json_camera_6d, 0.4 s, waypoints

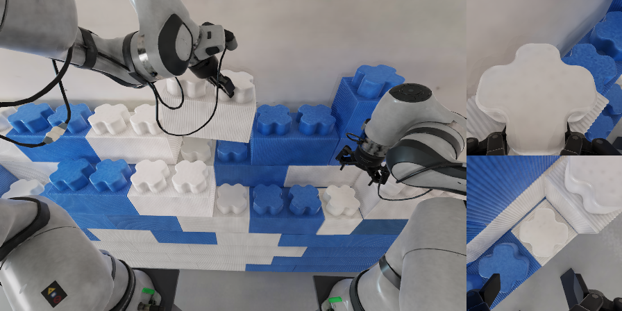R 404 69 743, 13 56 82, 73 50 -46, 89. L -27 -207 717, 40 29 87, 67 56 -49, 57. Camera 1603, -2 -67 -74
{"right": {"position": [0.404, 0.069, 0.743], "rotation": [0.667, -0.658, 0.351, 0.734, 0.500, -0.459], "gripper": 0.089}, "left": {"position": [-0.027, -0.207, 0.717], "rotation": [0.630, -0.776, -0.030, 0.666, 0.559, -0.494], "gripper": 0.057}}

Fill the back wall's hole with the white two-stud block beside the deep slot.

{"right": {"position": [0.404, 0.069, 0.743], "rotation": [0.668, -0.656, 0.352, 0.733, 0.498, -0.464], "gripper": 0.090}, "left": {"position": [-0.026, -0.202, 0.704], "rotation": [0.614, -0.787, -0.061, 0.654, 0.551, -0.518], "gripper": 0.017}}
